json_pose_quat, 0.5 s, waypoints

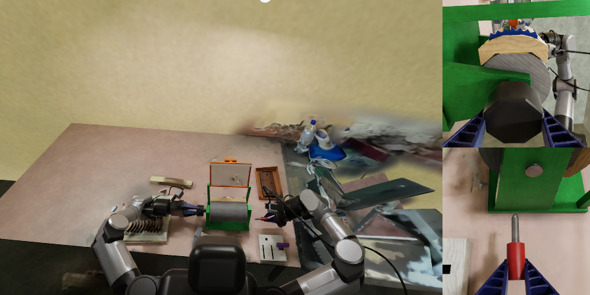R 387 -271 71, 5 63 -77, 100 0 7, 18. L 407 73 105, 0 -100 0, -4 0 100, 54. Camera -91 -22 1077, 70 -1 -71, 2 -100 3
{"right": {"position": [0.387, -0.271, 0.071], "rotation": [0.216, -0.658, -0.673, -0.261], "gripper": 0.018}, "left": {"position": [0.407, 0.073, 0.105], "rotation": [0.706, 0.708, -0.015, 0.015], "gripper": 0.054}}

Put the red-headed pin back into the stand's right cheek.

{"right": {"position": [0.403, -0.265, 0.141], "rotation": [0.197, -0.607, -0.676, -0.368], "gripper": 0.003}, "left": {"gripper": 0.030}}
